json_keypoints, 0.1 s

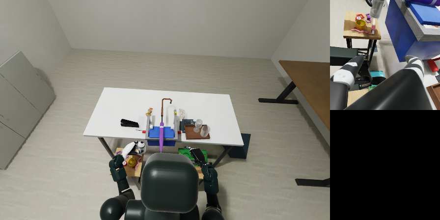R 395 -116 126, 28 82 -50, 95 -16 27, 66, tips 11 55 190, 28 136 188, 7 87 132, -14 98 127, -34 112 121. L 433 200 55, 33 -88 -36, 93 37 -6, 52, tips 9 91 189, -1 146 196, 15 94 146, 37 102 140, 57 114 132. Camera -41 1 1134, 62 4 -78, 10 -99 2
{"right": {"points": [361.7, -214.4, 186.4, 354.2, -109.2, 114.9, 436.0, -123.0, 137.8], "thumb": [11.1, 55.2, 189.5], "index": [27.8, 135.5, 188.1], "middle": [7.1, 87.2, 131.5], "ring": [-14.5, 98.2, 126.8], "little": [-33.7, 112.3, 121.1]}, "left": {"points": [393.7, 305.3, 97.5, 466.3, 213.7, 52.3, 399.2, 186.9, 56.8], "thumb": [8.6, 90.6, 189.0], "index": [-1.0, 145.8, 195.7], "middle": [15.2, 93.6, 145.7], "ring": [37.0, 102.3, 139.8], "little": [57.2, 113.7, 131.5]}}

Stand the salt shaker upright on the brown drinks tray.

{"right": {"points": [374.6, -180.5, 178.8, 354.4, -72.9, 111.7, 443.0, -83.0, 131.0], "thumb": [11.1, 55.4, 189.5], "index": [27.8, 135.4, 188.1]}, "left": {"points": [378.3, 283.3, 92.4, 434.6, 183.1, 47.8, 380.7, 167.1, 51.2], "thumb": [8.5, 90.2, 189.2], "index": [-1.1, 146.0, 195.7]}}
